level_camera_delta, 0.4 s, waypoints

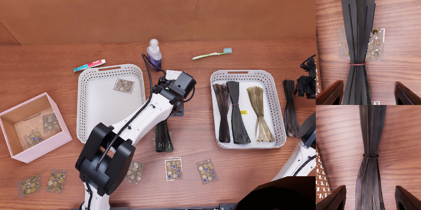R 552 799 417, 0 100 8, 99 1 -12, 49. L 36 800 361, -2 94 34, 100 1 2, 52. Camera 896, 0 91 42, 100 0 0

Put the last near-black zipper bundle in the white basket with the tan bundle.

R500500500500500500501 L488500499501498501501
